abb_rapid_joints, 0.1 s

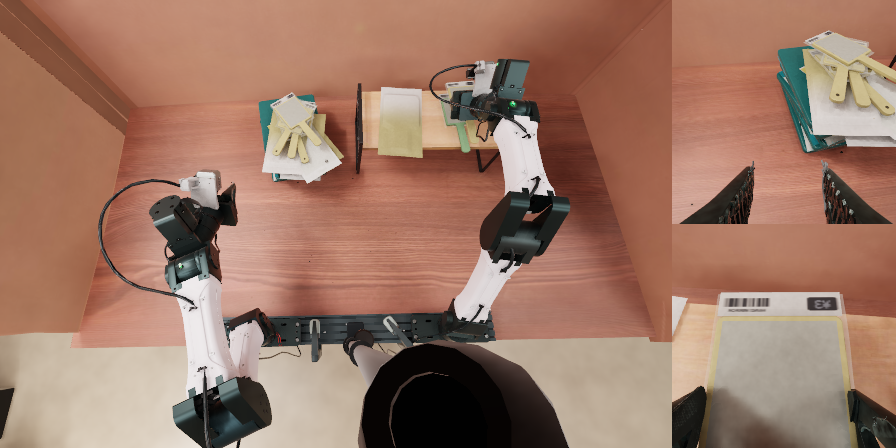R joints -8 123 112 -35 -8 -9, 581 -315 207, 71 3 -70, 5 -100 1, 74. L joints 22 57 42 -14 27 14, 328 304 243, 89 -12 -44, -13 -99 1, 39. Camera 16 35 900, 31 1 -95, -2 -100 -2
T_ROB_R: MoveAbsJ [-8.1,122.7,112.5,-34.7,-8.0,-8.7], vmax, fine, tool0;
T_ROB_R: g_MoveTo 74.2;
T_ROB_L: MoveAbsJ [22.0,56.9,41.7,-14.2,26.7,14.1], vmax, fine, tool0;
T_ROB_L: g_MoveTo 39.5;

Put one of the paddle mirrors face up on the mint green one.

T_ROB_R: MoveAbsJ [-8.2,123.2,107.3,-30.8,-8.9,-8.6], vmax, fine, tool0;
T_ROB_R: g_MoveTo 33.3;
T_ROB_L: g_MoveTo 40.0;
